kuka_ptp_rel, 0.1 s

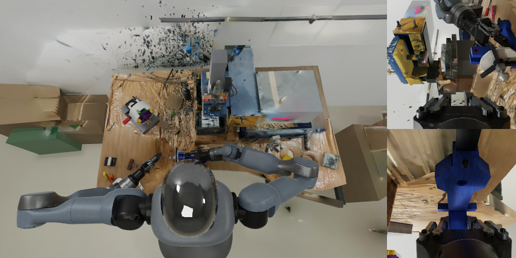R joints -20 37 -56 108 -148 2 24, 280 58 30, 1 87 -49, -100 0 -2, 34. L joints 87 -3 19 -117 45 11 -59, 273 173 160, 71 -70 -1, -2 0 -100, 24. Camera -16 -15 1283, 36 1 -93, -1 -100 -1

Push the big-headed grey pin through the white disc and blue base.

R: PTP_REL {A1 -0.13, A2 -0.01, A3 -0.05, A4 -0.24, A5 0.01, A6 -0.76, A7 0.01}
R: GRIP(48.9)
L: GRIP(24.7)
